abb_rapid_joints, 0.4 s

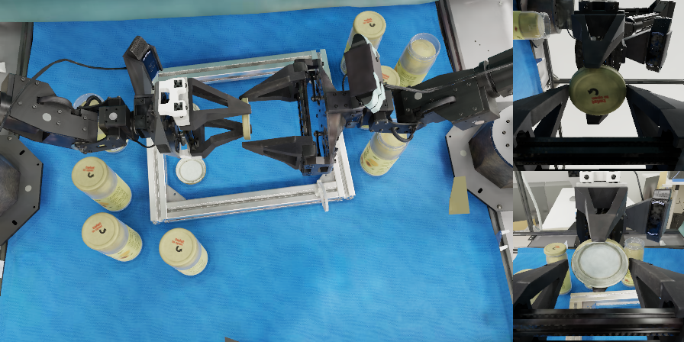R joints 0 -6 51 1 -45 0, 0 -16 248, 0 100 0, 100 0 0, 62. L joints 1 -4 47 0 -44 -91, 2 1 248, 1 -100 0, 1 0 100, 55. Camera -255 -12 784, 32 -1 -95, -6 -100 -1
T_ROB_R: MoveAbsJ [0.4,-5.7,51.0,0.8,-45.4,-0.2], vmax, fine, tool0;
T_ROB_R: g_MoveTo 61.6;
T_ROB_L: MoveAbsJ [0.6,-3.8,47.3,0.5,-44.0,-91.1], vmax, fine, tool0;
T_ROB_L: g_MoveTo 54.9;

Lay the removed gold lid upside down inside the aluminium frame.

T_ROB_R: MoveAbsJ [0.0,-5.9,50.8,0.3,-45.1,0.4], vmax, fine, tool0;
T_ROB_R: g_MoveTo 40.3;
T_ROB_L: MoveAbsJ [0.7,-3.8,47.4,0.9,-44.0,-91.4], vmax, fine, tool0;
T_ROB_L: g_MoveTo 63.2;
